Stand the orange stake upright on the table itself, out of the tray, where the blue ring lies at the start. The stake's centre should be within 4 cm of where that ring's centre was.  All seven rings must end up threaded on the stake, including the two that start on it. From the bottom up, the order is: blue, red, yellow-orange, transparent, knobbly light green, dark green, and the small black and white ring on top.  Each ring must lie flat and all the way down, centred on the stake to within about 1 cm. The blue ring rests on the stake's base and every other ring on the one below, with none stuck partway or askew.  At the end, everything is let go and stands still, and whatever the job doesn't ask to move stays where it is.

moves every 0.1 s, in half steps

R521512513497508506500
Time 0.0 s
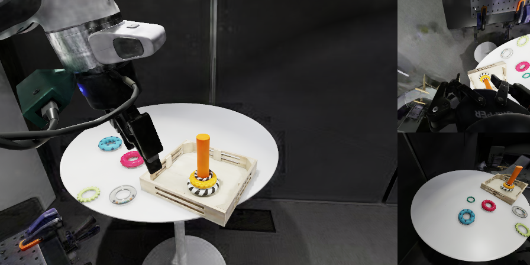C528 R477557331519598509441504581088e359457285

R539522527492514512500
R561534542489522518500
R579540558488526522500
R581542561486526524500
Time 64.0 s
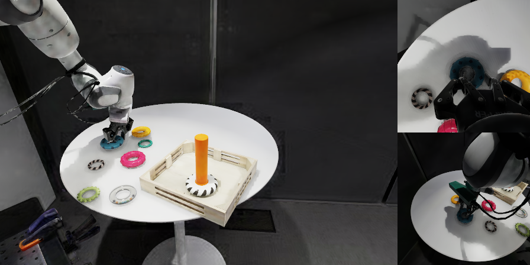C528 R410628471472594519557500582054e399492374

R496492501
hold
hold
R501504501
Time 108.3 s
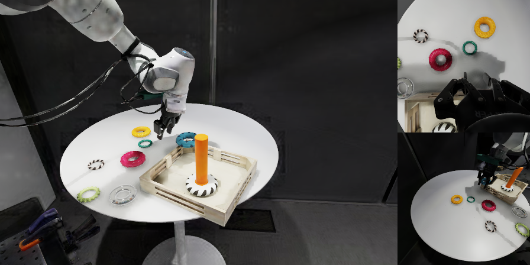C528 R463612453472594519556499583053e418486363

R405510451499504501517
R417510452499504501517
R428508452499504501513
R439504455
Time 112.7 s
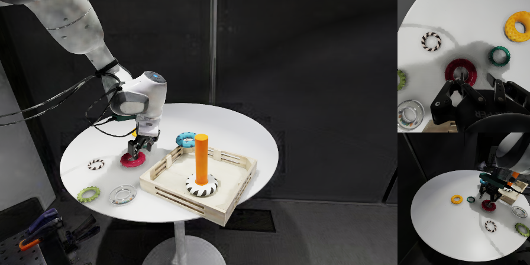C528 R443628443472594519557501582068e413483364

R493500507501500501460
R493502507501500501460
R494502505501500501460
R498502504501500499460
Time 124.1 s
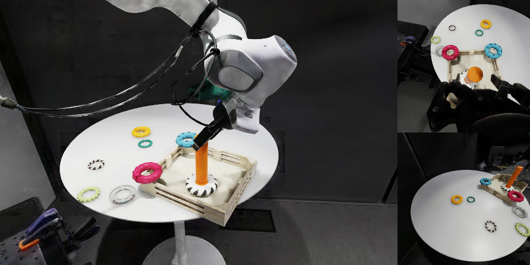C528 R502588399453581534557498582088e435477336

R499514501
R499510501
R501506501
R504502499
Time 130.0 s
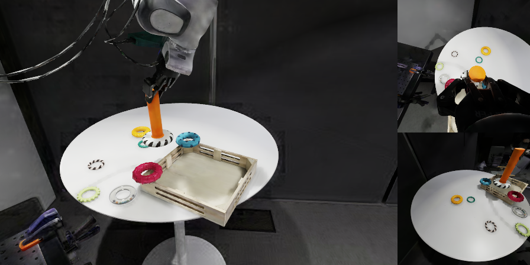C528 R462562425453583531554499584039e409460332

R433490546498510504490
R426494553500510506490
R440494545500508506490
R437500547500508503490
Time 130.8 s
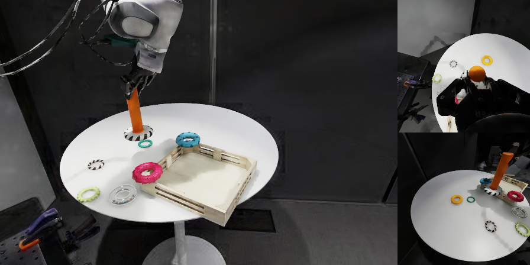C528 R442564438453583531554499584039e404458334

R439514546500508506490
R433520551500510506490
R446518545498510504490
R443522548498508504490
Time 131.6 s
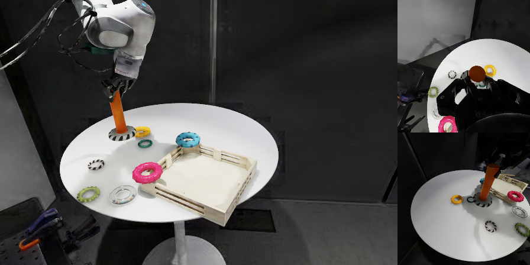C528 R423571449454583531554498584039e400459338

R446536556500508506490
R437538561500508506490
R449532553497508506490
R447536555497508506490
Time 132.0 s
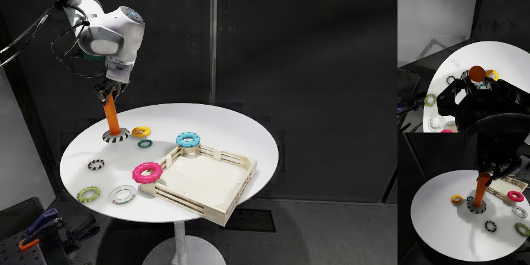C528 R414576455454583531554498584039e400461342

R450536558498508507490
R450536560500508506490
R455534561500508506490
R468538551498508507490
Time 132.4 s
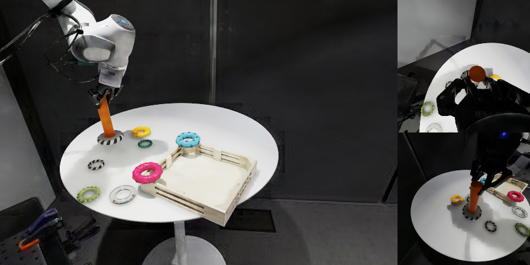C528 R406581459454583531554498584039e399463346

R481536545498508507490
R493536537500510508490
R499532534501510507490
R497526532501508507490
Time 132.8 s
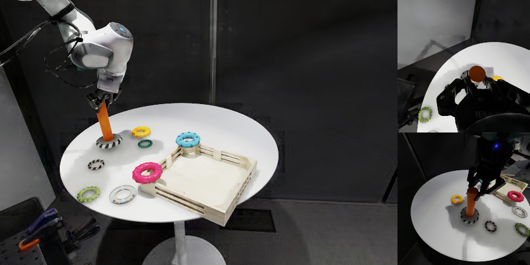C528 R404586461454583531555499583039e400465349

R496520531500506506490
R498518530503504506490
R500518530503504506490
R500516527503504506490
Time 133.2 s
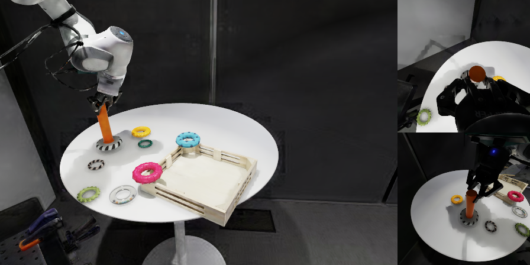C528 R404589461454583531556500583039e400466350

R500514527503504506490
R500510527503504506490
R500506527503502506490
R502504526
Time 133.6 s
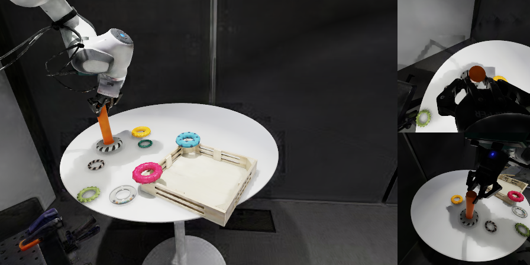C528 R404590462454583531556500583039e401467351

R502504526
R502504526
R501504521
R499504514
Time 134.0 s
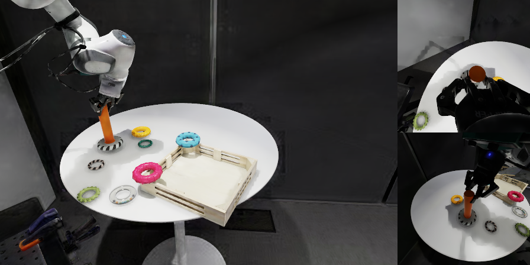C528 R404590464453582532557500582039e401468353

R498502507
hold
R497496497500500500540
R499496496500500500540
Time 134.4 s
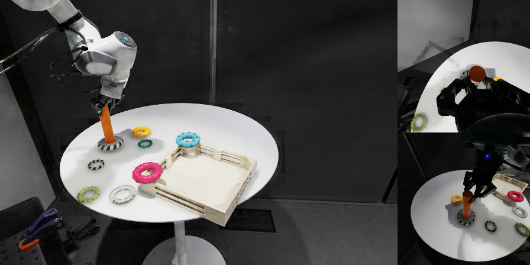C528 R404591465453582533557500582043e402469354

R497496494500500500540
R497498494500500500540
R499498493499500499531
R499498493499500499521
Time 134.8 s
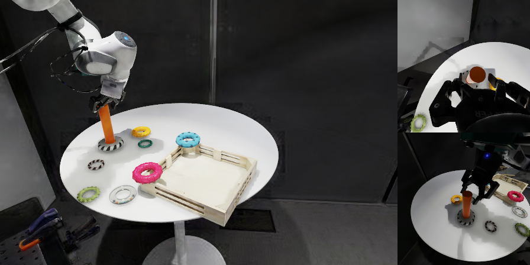C528 R404591466453582533557500582081e402469354

R499498493499500499512
R499498493
R500498492
R500500492
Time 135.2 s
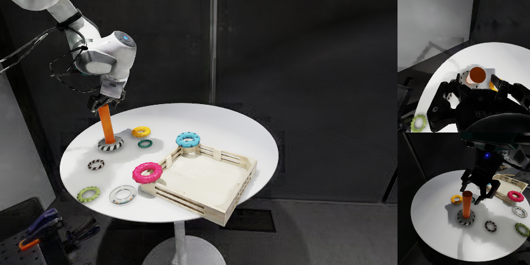C528 R404591466453582533557500582088e402469353

R502500493
R500500494
R502500496
hold
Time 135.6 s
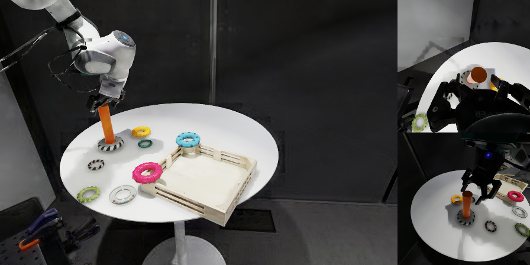C528 R403590465453582533557500582088e401468353

hold
hold
R503502500
R503502500
R503502500
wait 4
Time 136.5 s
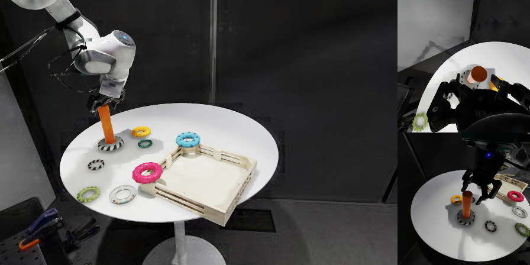C528 R404590464453582532557500582088e401468353

R513480493496506507500
R525458485491512514500
R542438475486518524500
R553422469485522531500
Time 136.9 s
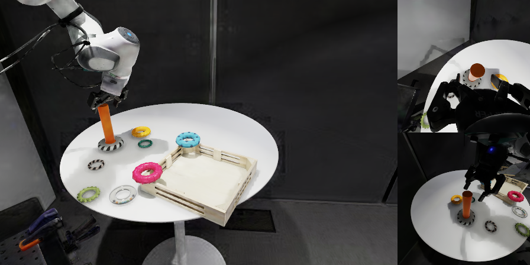C528 R407586462450581531562508578088e402467351

R571440467485530533466
R580462469485536533466
R585488470486540535470
R582502476487542536480
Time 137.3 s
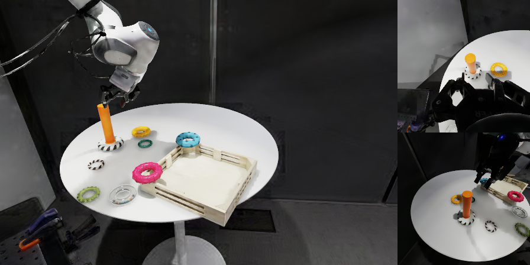C528 R420581455445577533573524564059e405465347

R556504489493532528491
R555510492493532528500
R560512494493536531500
R545508499496528525500
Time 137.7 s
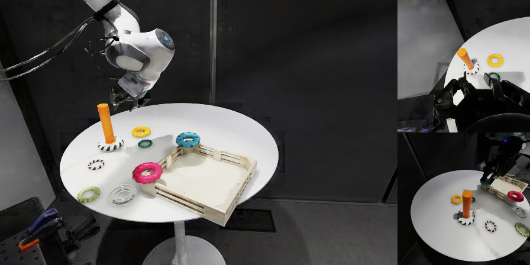C528 R429582451443573539579536550055e409466346

R558510495496530528500
R568510491496536531500
R554506499499528525500
R565508497499532528500
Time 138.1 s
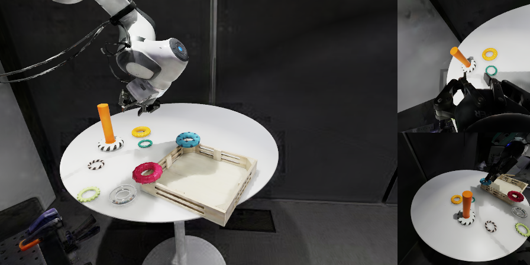C528 R438583448442568545581546535055e413467345

R572510495499536531500
R555506503502528526500
R566508501502532528500
R575508498502536531500
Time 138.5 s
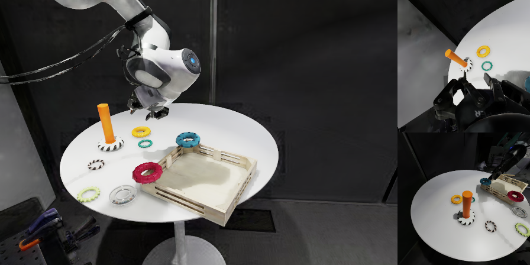C528 R446585444442563552580556521055e417469344

R561506506502528526500
R572508501503530527500
R579508500503536530500
R563506506505528526500
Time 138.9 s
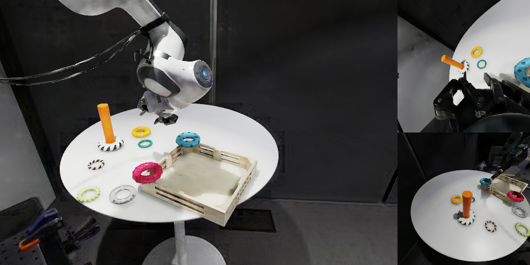C528 R455586441444558559576565507055e421470343

R574508500505532528500
R584510499506536530500
R568506505506530524500
R576508500506532527500
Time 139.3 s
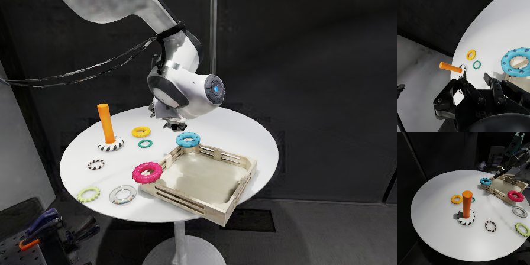C528 R464587438448553567568573495055e425473342

R585510497506536530500
R569506504508528523500
R579508497508532526500
R588510495509536530500
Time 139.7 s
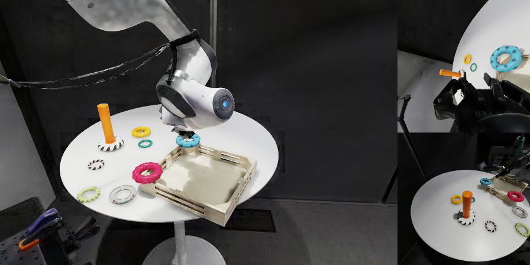C528 R473588435453548574558580485055e429475341

R572508501509530524500
R579510497510532526500
R588514495510538529500
R589524496512542533500
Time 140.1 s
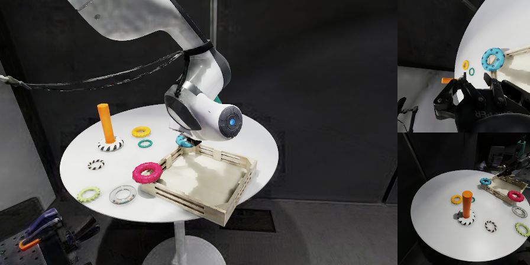C528 R483590432461542582544587477055e433478339

R588536495513542534500
R569556501513536534500
R554568508512530533500
R538556517512522524500
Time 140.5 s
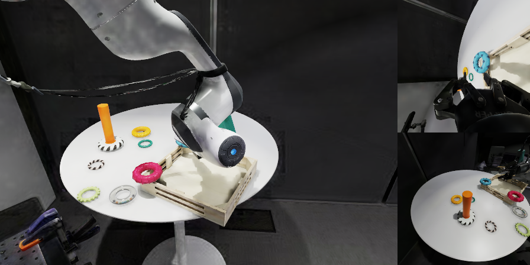C528 R490597429469535588525593472055e439483339

R529552522511518520500
R525544526511516517500
R525538524512514516500
R525532521512514513500
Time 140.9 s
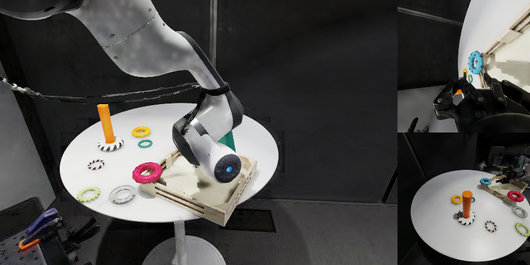C528 R490604431471532590516595472055e442488341

R525530518512512510500
R526524516512512510500
R526522516511512509500
R526520516511512509500
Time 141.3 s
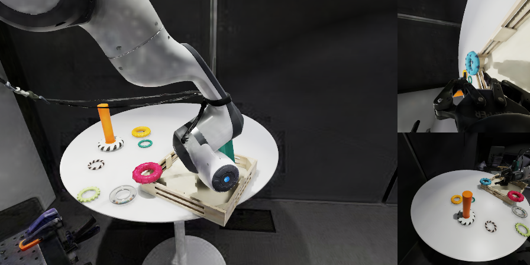C528 R490608431472530591511595472055e444491341

R523520516511512509500
R523520516511510509500
R522514515511510506500
R524508514510508505500
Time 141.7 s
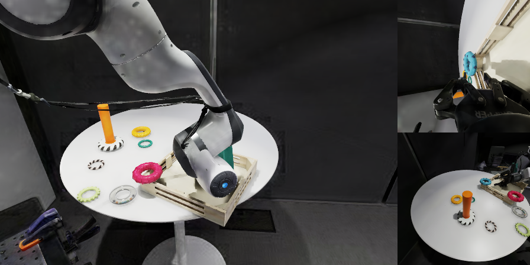C528 R490611432473528592507596473055e446494341

R525504512510508502500
R525500512510508502500
R524498514510508502500
R524500514510508502500
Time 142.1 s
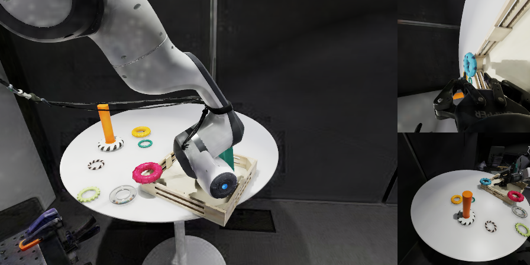C528 R491610432474527593506596474055e446494341

R519502509508506500500
R513504505506504500500
R507504502
hold
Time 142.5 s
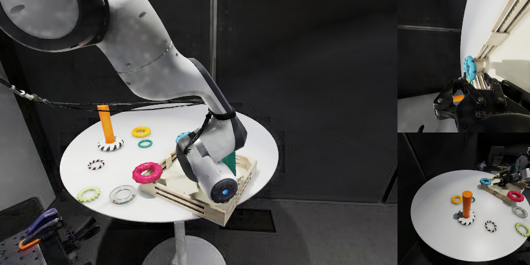C528 R494611433476524594504597476055e448497340

hold
R496498501
R496498501
hold
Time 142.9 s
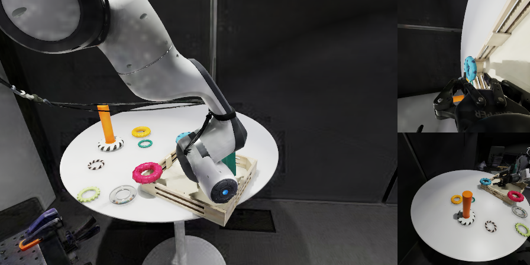C528 R494611433476524594505597477055e448497340

hold
hold
R496500507
R492502518
R492504527
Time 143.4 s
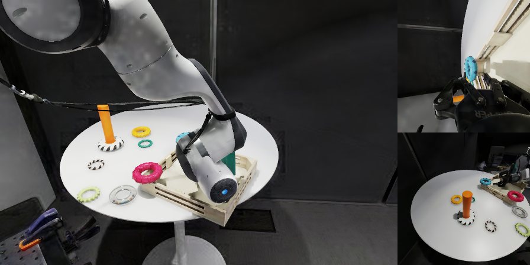C528 R493611434476523594505597478055e448497340

R492506529
R495510527
R498514524
R499516523
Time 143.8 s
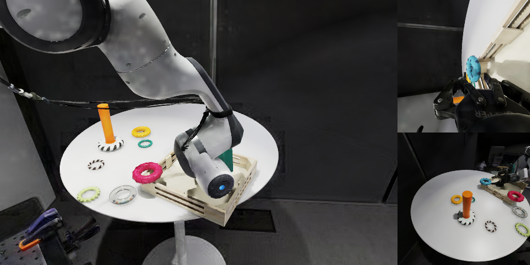C528 R491610438476522594505597478055e447497342

R502518523
R502518520
R504518516
R504516513
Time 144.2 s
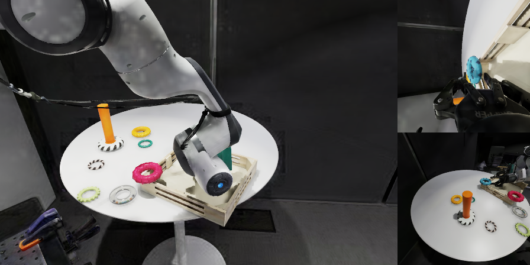C528 R491610440476522594505597478055e447498342

R504516510
R505514509
R504514507
R504514507
R504514507
R504514507
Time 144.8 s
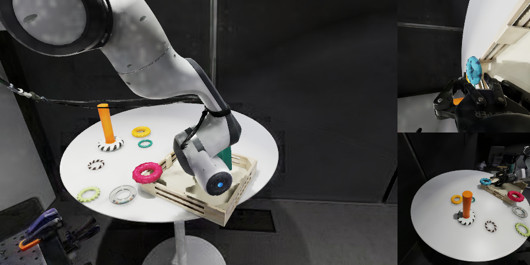C528 R491611441476523594505597478055e447498343

R504512507496500498483
R503508506497500500483
R503504503499500501488
hold
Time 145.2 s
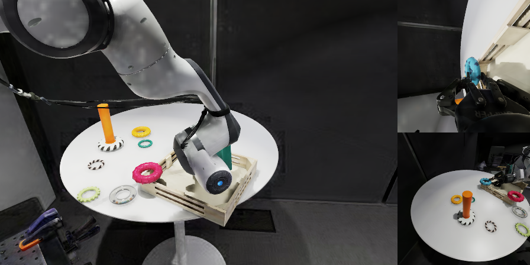C528 R491612442476524594506597477038e447499344

hold
hold
R502498496
R502498496
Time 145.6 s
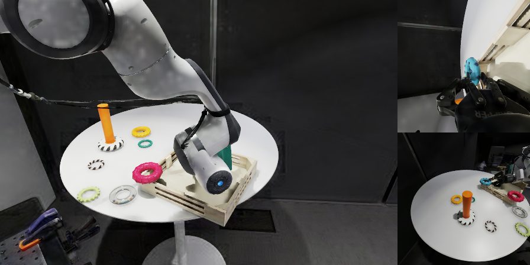C528 R491612442476524594506597476039e447499344

R500498497
R500498497
R500498497
R500498497500500500462
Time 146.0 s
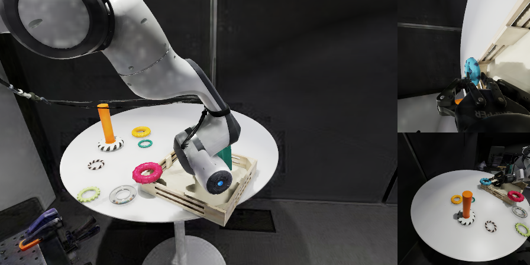C528 R491612442476524594505597476036e447499344

R500498497500500500462
R500498497500500500466
R499498499500500500473
R499498499500500500473
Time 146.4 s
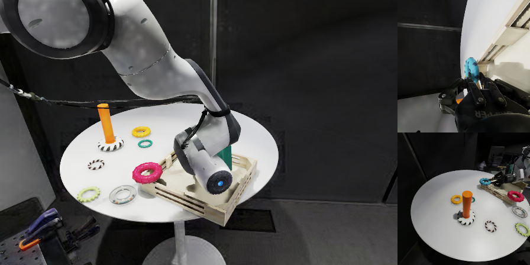C528 R492612441476524594505597476028e447498344

R499498499500500500473
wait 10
R499476499
R499454499
R489428500500496500490
R476410503500492500490
R434402512500478500490
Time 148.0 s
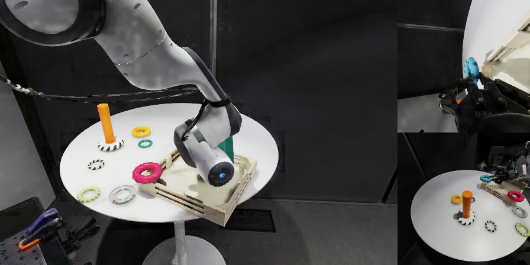C528 R492604442476524594506597477028e445494342

R397402519500464500490
R370404525500454500490
R357410529497448500490
R353414530497448500490
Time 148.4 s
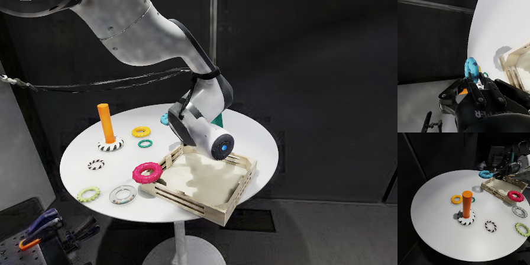C528 R476590446457523587511597479028e439486342

R353414530497448500490
R368424525497456500490
R383436519497462500490
R396446515497466500490
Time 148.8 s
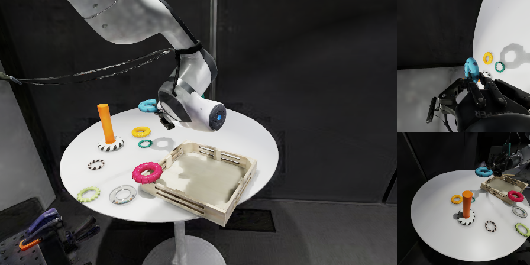C528 R458579451439524576515597481028e433480343

R425462507499476501490
R425468507499474501490
R419470510500472500490
R406466514500466500490
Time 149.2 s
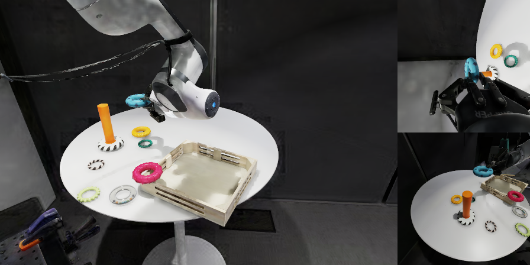C528 R448574452431524568517597483028e430478344

R426474514500472500490
R423478517499470499490
R420482520499466499490
R422486518499464501490
